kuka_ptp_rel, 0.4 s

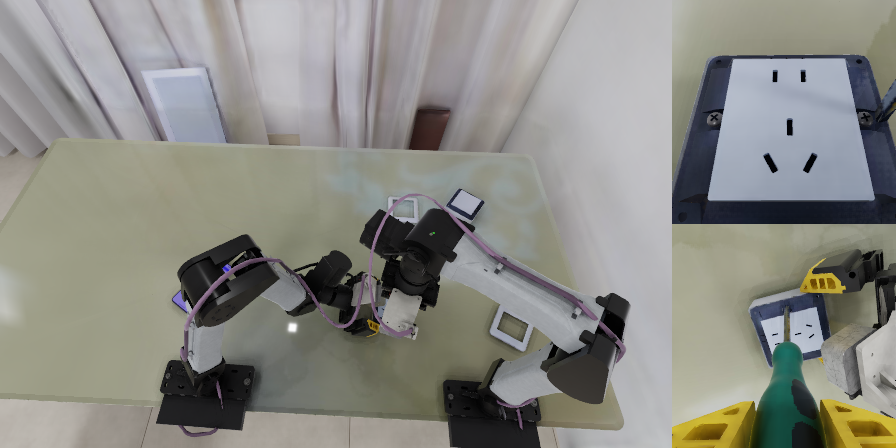R joints 56 87 86 -88 0 -109, 146 -95 205, 1 2 -100, 26 97 2, 29. L joints -50 111 38 34 35 24, 187 -63 23, -3 -85 -52, -100 2 2, 86. Camera -128 18 895, 54 4 -84, 7 -100 0

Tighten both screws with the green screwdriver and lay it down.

R: PTP_REL {A1 -0.03, A2 -0.08, A3 -0.09, A4 0.11, A5 -0.02, A6 -0.04}
R: GRIP(0.0)
L: GRIP(80.8)
